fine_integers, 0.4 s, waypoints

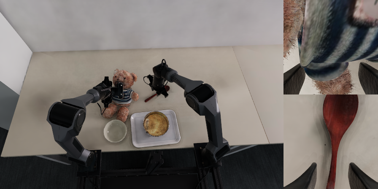R 367 -67 44, 0 1 -100, -83 -56 -1, 39. L 359 212 71, 46 5 -88, -89 5 -46, 69. Camera -120 47 945, 46 -3 -89, -4 -100 1
36735,-6707,4417,-27672,14627,139,3905,35934,21212,7115,-18973,19589,-4103,6875

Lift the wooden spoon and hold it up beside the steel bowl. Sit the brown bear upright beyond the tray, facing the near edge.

36848,-7307,4091,-27731,14780,-7,3984,35952,21220,7122,-18973,19587,-4107,7014
